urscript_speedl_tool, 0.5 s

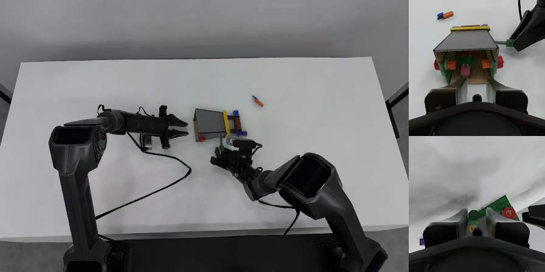R 40 923 322, -42 61 67, -87 -48 -10, 25. L -88 897 391, 82 56 12, 12 4 -99, 26. Camera 954, -2 93 38, 100 2 0

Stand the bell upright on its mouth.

speedl(in_tool([0.002, 0.002, -0.043, 0.00, 0.00, 0.00]), a=5) # right
rq_move(192) # right
speedl(in_tool([-0.031, -0.051, -0.109, 0.26, -0.25, 0.05]), a=5) # left
rq_move(191) # left
